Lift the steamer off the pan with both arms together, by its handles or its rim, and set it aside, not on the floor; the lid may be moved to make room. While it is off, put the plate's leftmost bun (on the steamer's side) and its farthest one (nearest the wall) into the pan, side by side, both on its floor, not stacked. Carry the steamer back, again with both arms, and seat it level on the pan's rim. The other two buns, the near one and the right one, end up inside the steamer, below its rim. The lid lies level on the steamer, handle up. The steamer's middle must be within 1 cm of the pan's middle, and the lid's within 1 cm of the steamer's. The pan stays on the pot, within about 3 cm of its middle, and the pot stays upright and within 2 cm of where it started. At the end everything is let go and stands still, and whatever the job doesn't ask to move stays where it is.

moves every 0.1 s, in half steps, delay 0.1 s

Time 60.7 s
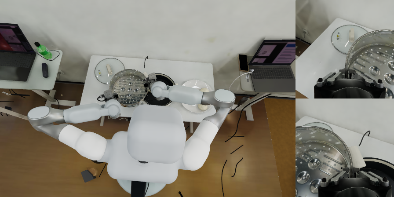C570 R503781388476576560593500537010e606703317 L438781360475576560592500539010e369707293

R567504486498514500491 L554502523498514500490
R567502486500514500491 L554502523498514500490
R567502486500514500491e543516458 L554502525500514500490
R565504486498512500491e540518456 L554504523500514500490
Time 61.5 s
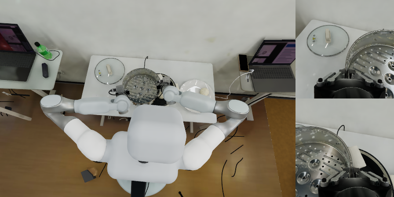C570 R529781384488576564598500518010e621705303 L460781370487576563598500520010e379707310

R563504483498514500491 L556504525500516500490
R561504485500514500491e528512455 L556504523498514500490
R561504485500514500491e528514455 L556502523498514500490e538480541
R561504485498514500491 L558502525500514500490e540476543
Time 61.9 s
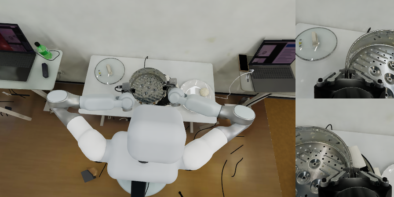C570 R541781382495576564600500508010e626705295 L471781374494577564600500509010e385707317

R561502487498514500491 L559500527500514502490
R537502489500508500491 L535502515500508502490
R529504491500506500491 L529502514500506500490
R531506491500506500491 L531504513500506500490e524482520
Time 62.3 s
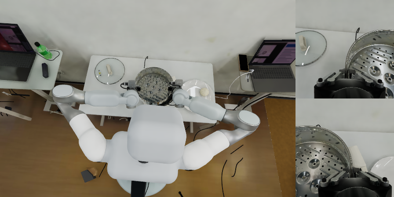C570 R551781380500576564600500500010e630705289 L481781378499576565600500501010e391704323

R533506491498506500491 L533506513498508500490e528478524
R521506492 L521504510
R513510493500502500491 L513508507
R511514493500502500491 L510514505500502502490
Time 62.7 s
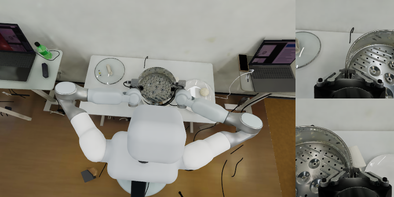C570 R557782379502576564600500496010e632705285 L486781381502577564600500497010e395702326

R509518491 L510518505e515488511
R507518493498502500491 L508518503500502500490e513484511
R506516496e501514494 L506514505
R506516496498502500491e501514494 L506514505500502502490
